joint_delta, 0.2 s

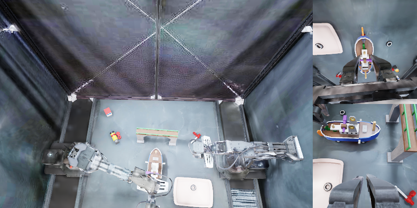R joints -2 -42 46 1 50 0, 1 -202 205, 0 57 -82, 100 -1 -1, 4. L joints -19 27 -17 4 81 72, -135 7 117, 9 0 -100, 5 100 0, 35. Camera -222 6 1251, 44 0 -90, 2 -100 1

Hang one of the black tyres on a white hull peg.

R500500500500500500501 L498493508500497497501
